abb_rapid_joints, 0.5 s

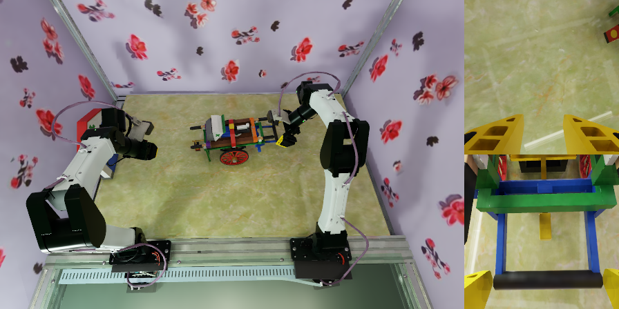R joints 4 129 111 -73 -36 -93, 428 -190 101, -5 58 -81, 100 9 0, 93. L joints 5 83 62 -46 16 19, 328 295 136, 39 -23 -89, -29 -95 12, 33. Camera -106 -5 847, 50 -1 -86, -1 -100 0
T_ROB_R: MoveAbsJ [4.0,128.8,110.8,-73.4,-35.6,-93.1], vmax, fine, tool0;
T_ROB_R: g_MoveTo 92.6;
T_ROB_L: MoveAbsJ [4.9,82.8,61.5,-46.4,16.1,18.6], vmax, fine, tool0;
T_ROB_L: g_MoveTo 32.6;

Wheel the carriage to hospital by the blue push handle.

T_ROB_R: MoveAbsJ [4.0,128.8,110.8,-73.4,-35.8,-93.1], vmax, fine, tool0;
T_ROB_R: g_MoveTo 93.5;
T_ROB_L: MoveAbsJ [6.6,69.1,57.2,-48.9,-0.3,-3.1], vmax, fine, tool0;
T_ROB_L: g_MoveTo 32.9;
